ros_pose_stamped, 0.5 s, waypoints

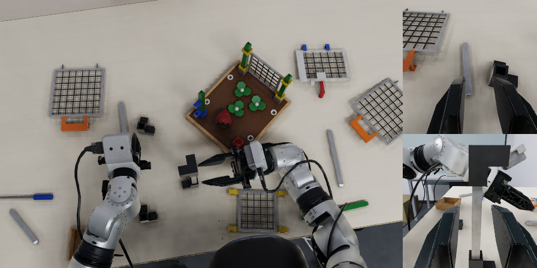R 254 39 101, -13 97 19, 99 13 0, 29. L 351 195 57, 87 0 -49, 2 -100 3, 26. Camera 81 62 938, 29 -2 -96, -8 -100 0
right_pose: {position: {x: 0.2537, y: 0.0394, z: 0.1010}, orientation: {x: -0.418, y: -0.479, z: -0.511, w: 0.579}}
right_gripper: {position: 0.0294}
left_pose: {position: {x: 0.3513, y: 0.1953, z: 0.0567}, orientation: {x: 0.862, y: 0.015, z: 0.507, w: 0.010}}
left_gripper: {position: 0.0261}

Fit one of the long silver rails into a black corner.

right_pose: {position: {x: 0.2561, y: 0.0388, z: 0.1015}, orientation: {x: -0.422, y: -0.472, z: -0.515, w: 0.578}}
right_gripper: {position: 0.0282}
left_pose: {position: {x: 0.3641, y: 0.2070, z: 0.0344}, orientation: {x: 0.867, y: 0.035, z: 0.497, w: -0.023}}
left_gripper: {position: 0.0272}
